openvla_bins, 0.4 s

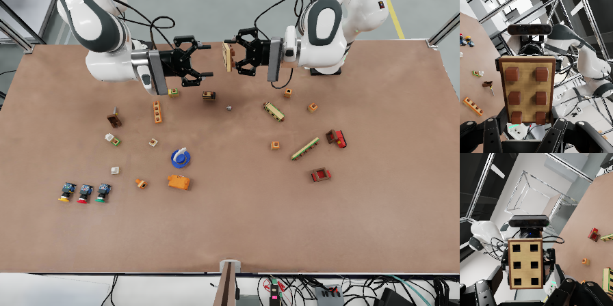R -58 -285 641, 99 -9 6, 3 75 66, 78. L -10 -325 673, -99 -6 11, -3 -74 -67, 64. Camera 928, -2 -33 -94

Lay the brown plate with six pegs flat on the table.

128 128 128 128 128 128 221 128 128 128 128 128 128 66
